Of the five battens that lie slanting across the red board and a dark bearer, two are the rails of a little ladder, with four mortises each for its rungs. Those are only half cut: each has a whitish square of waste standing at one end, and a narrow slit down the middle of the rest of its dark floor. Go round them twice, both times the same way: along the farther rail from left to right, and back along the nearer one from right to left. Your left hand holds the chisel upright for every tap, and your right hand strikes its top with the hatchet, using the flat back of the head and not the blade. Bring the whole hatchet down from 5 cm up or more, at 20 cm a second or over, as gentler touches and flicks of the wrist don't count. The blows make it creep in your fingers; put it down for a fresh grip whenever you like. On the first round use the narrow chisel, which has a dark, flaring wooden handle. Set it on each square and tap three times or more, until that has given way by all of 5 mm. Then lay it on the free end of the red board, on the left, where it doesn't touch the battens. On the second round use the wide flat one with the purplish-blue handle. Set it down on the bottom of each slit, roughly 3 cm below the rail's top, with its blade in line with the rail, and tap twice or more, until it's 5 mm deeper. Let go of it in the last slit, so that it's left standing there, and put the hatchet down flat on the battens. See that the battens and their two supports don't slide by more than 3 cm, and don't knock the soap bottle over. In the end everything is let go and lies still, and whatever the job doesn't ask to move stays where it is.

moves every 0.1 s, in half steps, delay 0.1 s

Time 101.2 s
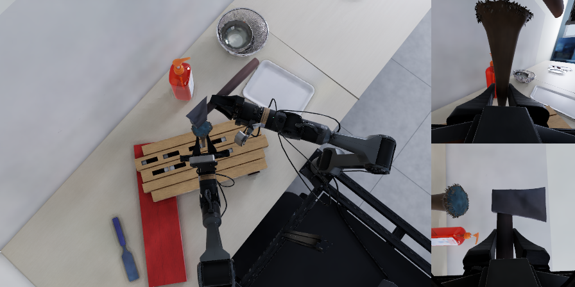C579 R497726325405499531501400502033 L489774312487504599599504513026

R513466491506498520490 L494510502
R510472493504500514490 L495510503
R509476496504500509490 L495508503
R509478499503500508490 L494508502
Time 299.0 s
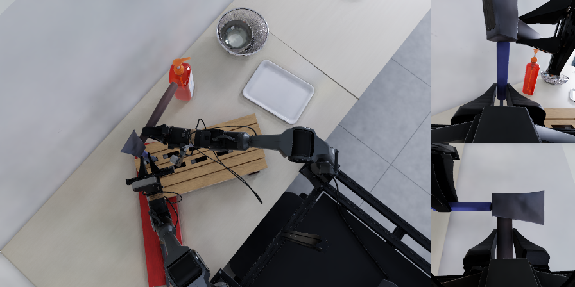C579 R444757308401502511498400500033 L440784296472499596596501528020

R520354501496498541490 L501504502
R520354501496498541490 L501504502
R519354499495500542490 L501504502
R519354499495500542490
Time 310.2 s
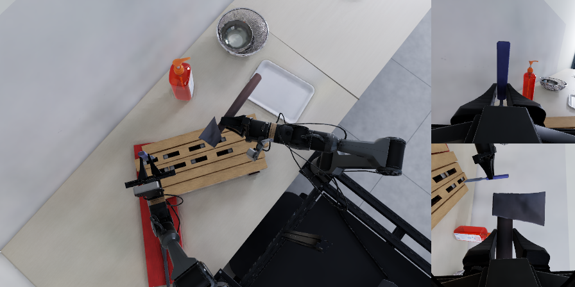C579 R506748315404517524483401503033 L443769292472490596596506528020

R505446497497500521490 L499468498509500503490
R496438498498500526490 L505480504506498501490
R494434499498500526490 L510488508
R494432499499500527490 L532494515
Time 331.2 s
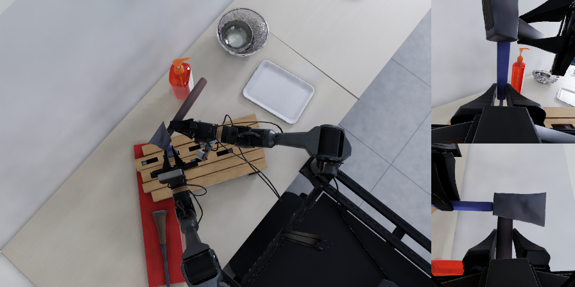C579 R466758314401504517495400498034 L461784302472500596596502528020

R520354501500500543490 L500486500506500498490
R517354501501500545490 L499488498506500498490
R517354501498500544490 L499488498506500498490
R517354501498500544490 L499488498506500498490
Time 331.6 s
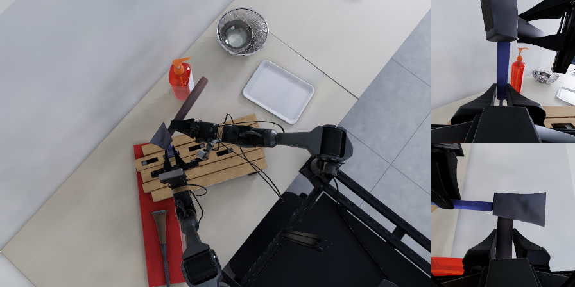C579 R466757314402506517493400496034 L461784302473500596596503527020

R517354501498500544490 L499488498506500498490
R523334502500500550490 L499482498508498497490
R522340500500500550490 L499482498509498499490
R519348499499500549490 L500484500507500503490
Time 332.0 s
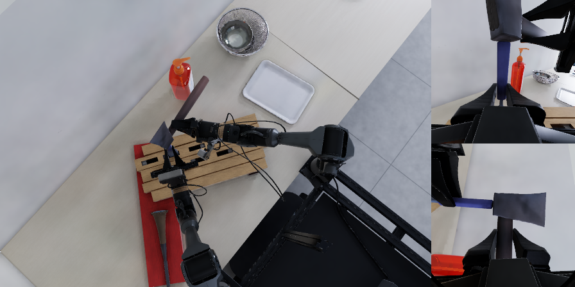C579 R467757315402508517491400496034 L461784302472500596596500528020

R516352494497500550490 L502484499506500506490
R535336495498500552490 L503472498507500507490
R535338495498500552490 L506472498507502507490
R530344494498500552490 L504472499507502507490
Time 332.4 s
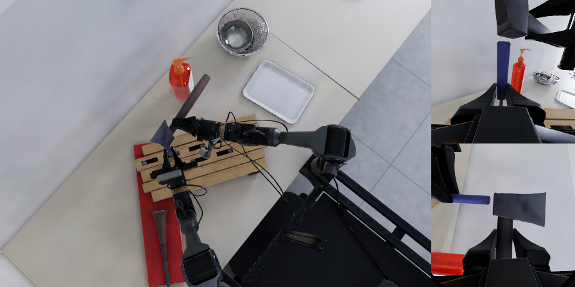C579 R468754315402507518492400495034 L460784301471500596596499529020

R523354494498500552490 L504474499507500507490
R539346498498500552490 L506462498508502509490
R539350498497500550490 L506462498509502511490
R534352497496500551490 L506464498509502511490
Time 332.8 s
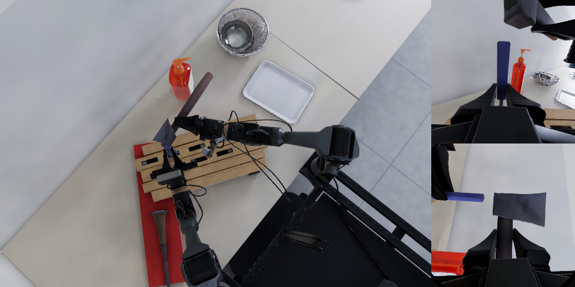C579 R471750316402505518494400494034 L460784301471500596596498529020

R538346496496500551490 L506456498509502511490
R533358495496500548490 L506456498509502511490
R558356500496502544490 L508446494512502511490
R552362499496502544490 L509448496512502514490
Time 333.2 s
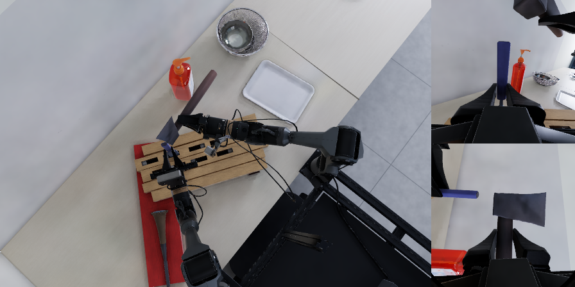C579 R473746316402503519496400494034 L460783301471499596596497529020

R570360504495504539490 L510438493514502514490
R554366502496502541490 L509442496512502514490
R556368501495502539490 L509440496513502515490
R570374501496504537490 L508430494514500514490
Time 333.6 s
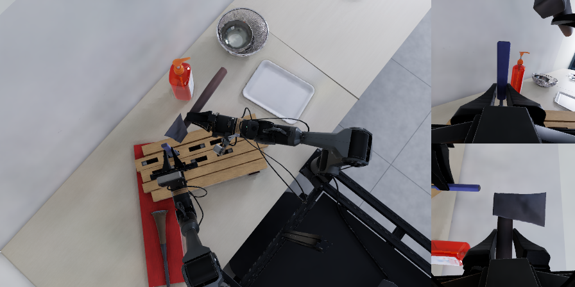C579 R480743317402505521493400494034 L461781300471498596596497529020

R591380499494504531490 L511426491516500516490
R591384499493506529490 L509424489516500516490
R594388500493506529490 L509424489516500516490
R594394497495506528490 L509426489517500515490
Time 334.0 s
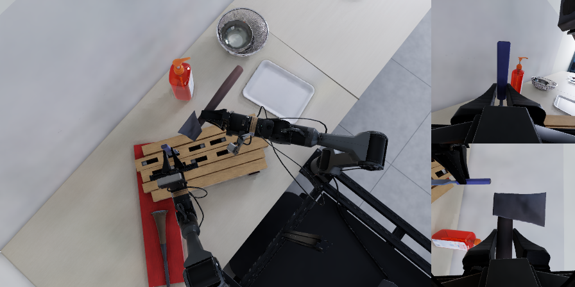C579 R492741318404512524487401496034 L461775299471494596596497529020

R586400495495506528490 L511430491514500514490
R585410494495506528490 L509438492514500514490
R585416494495506525490 L507444493512500514490
R578418494496506527490 L507452496512500514490
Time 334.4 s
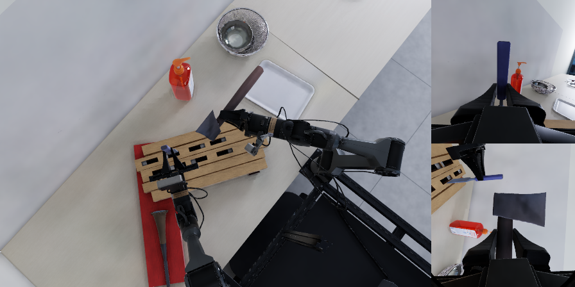C579 R507742318406520527479402498034 L461770298471491595596498529020

R575426493495506525490 L507454496511500512490
R572434493494508523490 L507458496511500512490
R559434494495506525490 L508458497509500513490
R546446493493506519490 L506458498509500513490
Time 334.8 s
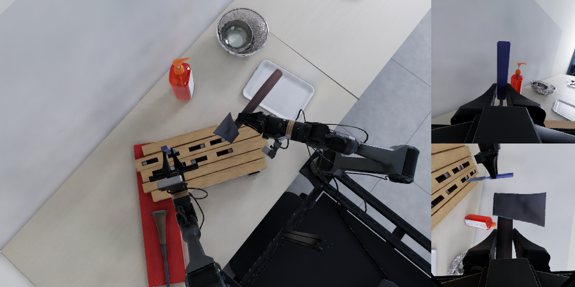C579 R520745317409529530470405502034 L462770297471490595596498529020

R534458494493504514490 L506458498509500513490
R520456494494504516490 L506464498509500511490
R504450495495502521490 L504474499507500507490
R491432497496500529490 L511482505505500504490
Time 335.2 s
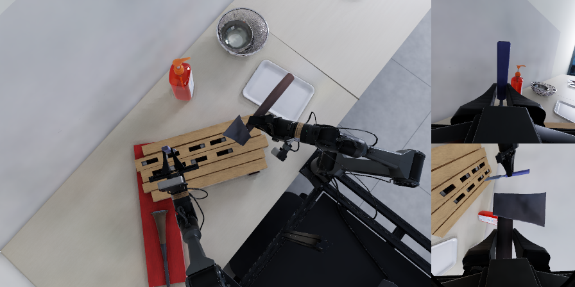C579 R529752316414541531459409507034 L462766297472487595596501529020

R484416494500498536490 L513490508
R481408496500500539490 L533494517
R479408497501500540490 L549496523501500497490
R479408497501500540490 L566500526498500494490
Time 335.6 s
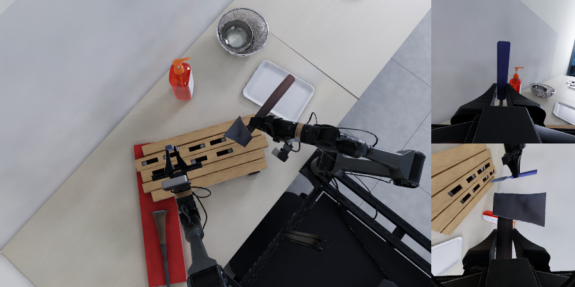C579 R530754316416544531456410508034 L466765298472485595596502528020

R481408496502500539490 L564504524496500493490
R482410498501500538490 L551508519496500493490
R483418499503500534490 L537514516494500494490
R486436500506500527490 L531518513493498497490
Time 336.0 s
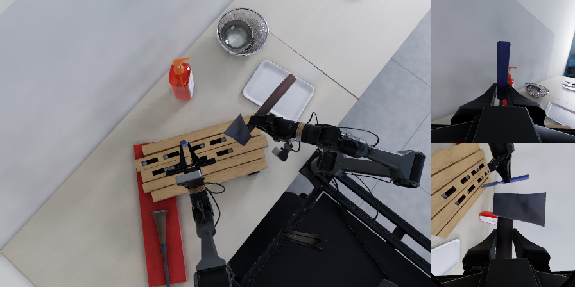C579 R529749316413539531462408510034 L476765302473486595596500528020

R488458501505500518490 L526520514493500497490
R493478500503500512490 L519520511493500497490
R496488501504500507490 L511526512492500496490
R496496501 L504532514491500497490
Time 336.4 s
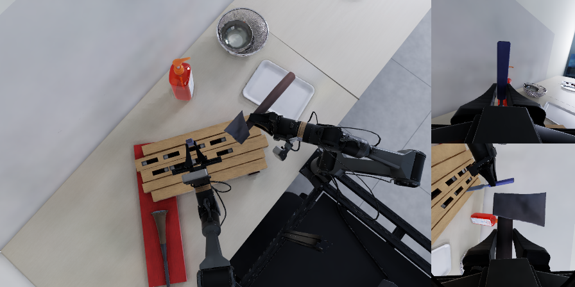C579 R527743316410530532471405509034 L481765303472487595596499528020

R498500501 L502536513489500498490
R500504500 L502538513489500498490
R500506500 L503536512492500498490
R500506500 L503532512492502498490
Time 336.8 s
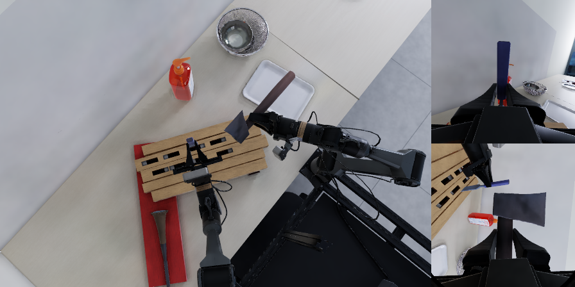C579 R527742316409528532473404507034 L481768304471489595596499529020

R500506500 L502530511492502498490
L501524509494502499490
L500522507
L500520507
